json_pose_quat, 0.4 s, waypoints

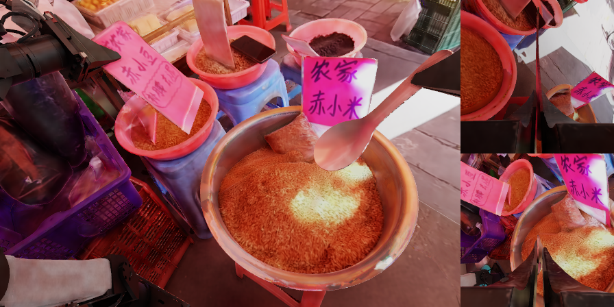R 390 -67 819, 57 75 -33, 45 -62 -64, 5. L 357 458 821, 95 -2 -32, 19 -77 61, 2. Camera 67 -2 1057, 47 41 -78, 42 -88 -20
{"right": {"position": [0.390, -0.067, 0.819], "rotation": [0.428, -0.812, -0.072, -0.390], "gripper": 0.005}, "left": {"position": [0.357, 0.458, 0.821], "rotation": [0.207, 0.766, 0.270, 0.546], "gripper": 0.002}}

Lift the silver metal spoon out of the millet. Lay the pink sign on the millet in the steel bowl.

{"right": {"position": [0.369, -0.064, 0.833], "rotation": [0.473, -0.806, -0.077, -0.347], "gripper": 0.000}, "left": {"position": [0.334, 0.318, 0.761], "rotation": [0.416, 0.764, 0.290, 0.399], "gripper": 0.000}}
